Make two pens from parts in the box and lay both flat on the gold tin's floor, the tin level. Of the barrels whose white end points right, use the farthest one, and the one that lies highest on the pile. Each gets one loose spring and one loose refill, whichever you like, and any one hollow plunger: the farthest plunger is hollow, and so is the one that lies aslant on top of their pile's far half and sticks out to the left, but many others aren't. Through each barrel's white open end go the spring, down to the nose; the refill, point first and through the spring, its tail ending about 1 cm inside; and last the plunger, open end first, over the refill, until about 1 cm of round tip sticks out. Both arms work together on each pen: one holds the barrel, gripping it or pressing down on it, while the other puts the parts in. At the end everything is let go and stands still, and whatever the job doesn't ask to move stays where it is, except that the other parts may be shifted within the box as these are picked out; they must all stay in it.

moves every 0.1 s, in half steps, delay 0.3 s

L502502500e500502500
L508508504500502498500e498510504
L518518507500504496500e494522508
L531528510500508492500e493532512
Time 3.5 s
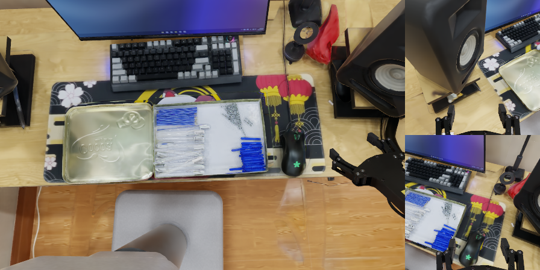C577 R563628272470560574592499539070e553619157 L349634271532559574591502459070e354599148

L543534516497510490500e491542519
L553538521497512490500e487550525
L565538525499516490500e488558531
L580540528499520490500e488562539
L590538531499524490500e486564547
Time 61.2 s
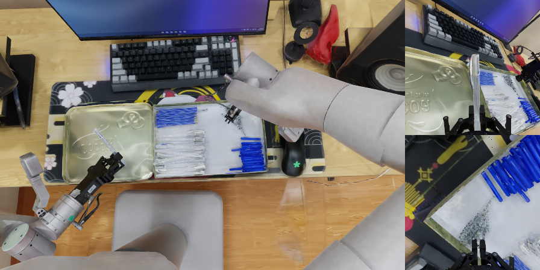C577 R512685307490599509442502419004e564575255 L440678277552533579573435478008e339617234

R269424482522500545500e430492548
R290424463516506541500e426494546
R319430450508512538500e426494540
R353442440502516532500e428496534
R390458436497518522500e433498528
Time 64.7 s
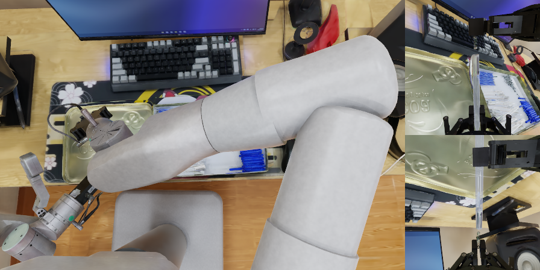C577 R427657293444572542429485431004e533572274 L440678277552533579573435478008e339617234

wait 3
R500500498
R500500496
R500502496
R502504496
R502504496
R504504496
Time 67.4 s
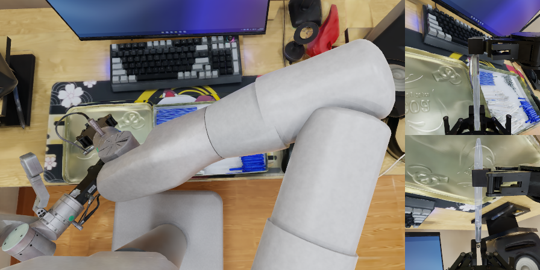C577 R428660290444572542429485431012e534574274 L440678277552533579573435478008e339617234

hold
hold
R496490506
R493480512
R489474517
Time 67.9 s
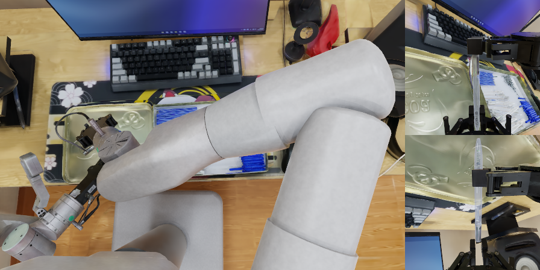C577 R428660290444572542429485431009e534574274 L440678277552533579573435478008e339617234

R493482512
R496492506
hold
hold
hold
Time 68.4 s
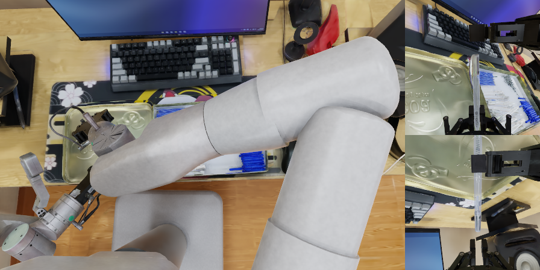C577 R427657292444572542429485431009e534573274 L440678277552533579573435478008e339617234

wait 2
R500500502500498500500e504498498
R506500508504488500500e514494493
R517500517510478499500e527486489
R535506522512472495500e539480482
R549512519510470491500e545478478
R563518517507470490500e545478476
R569522512505474488500e543480476
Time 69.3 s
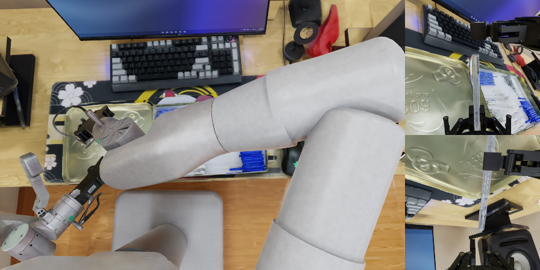C577 R429657293438570536441489420009e538570272 L440678277552533579573435478008e339617234

R565522509503480486500e533486478
R542514504501488490500e521492487
R520506505e510496493
R506502502
hold
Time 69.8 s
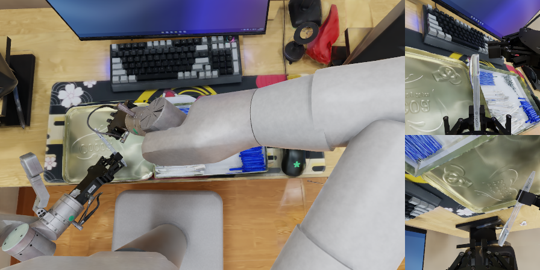C577 R442662294439575525459498409009e546566267 L440678277552533579573435478008e339617234

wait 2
R504508500500496496500e498500502
R510530493499482486500e482500509
R519556489499466472500e463498518
R538578490496458458500e445496525
R560586499495456448500e433498528
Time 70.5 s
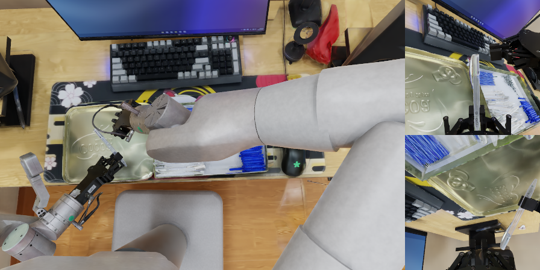C577 R444664294441577522465499406009e544566268 L440678277552533579573435478008e339617234

R583582510495458440500e427500526
R593566521495466438500e427500522
R588544531497476444500e431500518
R570526530500486456500e445502513
R543512520500492472500e464502508
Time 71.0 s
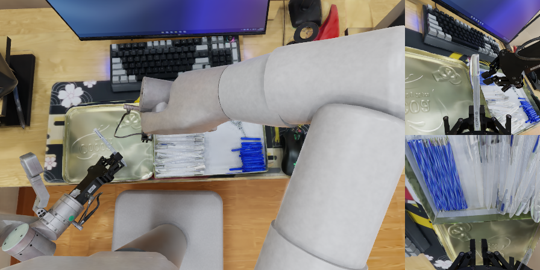C577 R459682294473596502499502400009e533565272 L440678277552533579573435478008e339617234

R516506507499496488500e484502503
R502504500
R500502498
R500502496
hold
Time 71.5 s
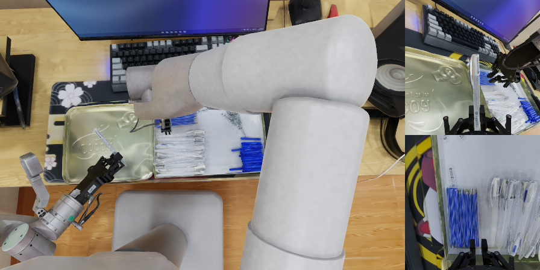C577 R471686299500600501509501400009e523565275 L440678277552533579573435478008e339617234

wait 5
R510506499498500500495
R522512499496500500495
R530516500496500500495e534524500
R530514502e540530500
R526516499496500500500
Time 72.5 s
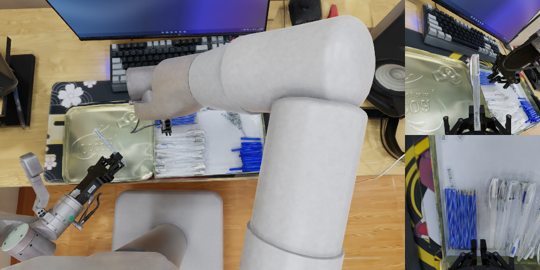C577 R472687299500600499510499400003e523566275 L440678277552533579573435478008e339617234

R522514499
R524514501496500500504e528522497
R528514500e536528496
R528516499496502502500
R528516499494500500500
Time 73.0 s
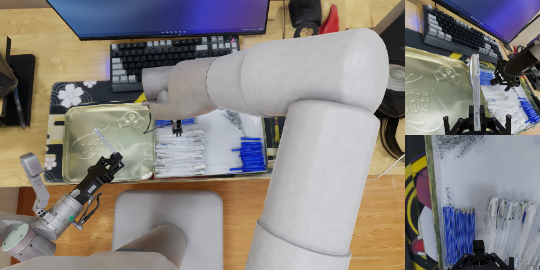C577 R478690299501600497512497401000e528570275 L440678277552533579573435478008e339617234

R528514500
R524512503498498500500e528524495
R514516501e526532495
R504520498
R502514498
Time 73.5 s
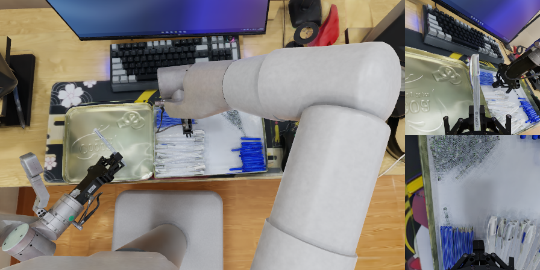C577 R485694299501600494513494401000e533574274 L440678277552533579573435478008e339617234

R502504502
R506502502
R512502503
R524502503
R534502500
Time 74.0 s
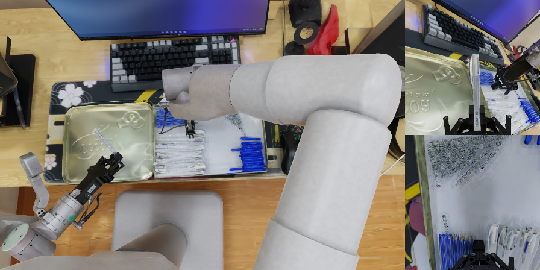C577 R486696299501600493513493401000e537577273 L440678277552533579573435478008e339617234

R540502498
R528500499e524504491
R528500500e524504491
R526500499
R532500498
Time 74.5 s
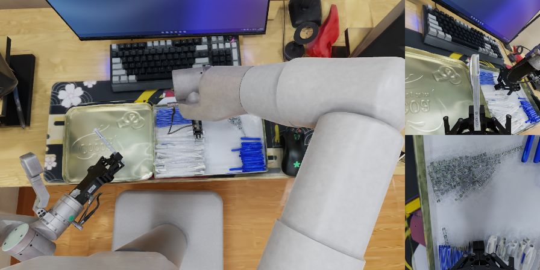C577 R492696299501600494513493401000e540577272 L440678277552533579573435478008e339617234

R526498499
R528498500
R530498500
R534498500
R526498501
